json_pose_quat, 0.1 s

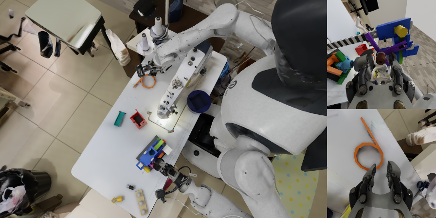R 567 -64 67, 41 21 -88, 75 -63 20, 31. L 230 379 233, 99 -12 2, -4 -24 97, 41. Camera 237 308 1017, 12 -21 -97, -87 -50 0
{"right": {"position": [0.567, -0.064, 0.067], "rotation": [0.004, -0.870, -0.430, -0.240], "gripper": 0.031}, "left": {"position": [0.230, 0.379, 0.233], "rotation": [0.473, 0.578, 0.398, 0.533], "gripper": 0.041}}

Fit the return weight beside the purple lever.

{"right": {"rotation": [0.004, -0.870, -0.430, -0.241], "gripper": 0.032}, "left": {"position": [0.231, 0.379, 0.233], "gripper": 0.042}}
